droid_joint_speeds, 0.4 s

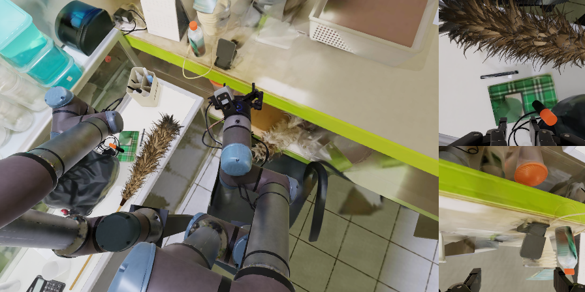R joints 78 -97 147 -209 -73 -6, 509 -102 439, 93 9 -34, -10 99 0, 87. L joints 107 -80 128 -139 -91 -65, 379 463 176, 1 0 -100, -99 12 -1, 30. Camera 106 -146 1077, 28 11 -95, 15 -99 -7

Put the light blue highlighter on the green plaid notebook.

[0.00, 0.00, 0.00, 0.00, 0.00, 0.00, 0.00, -0.26, 0.31, -0.51, 0.13, 0.06, -0.39, 0.44]
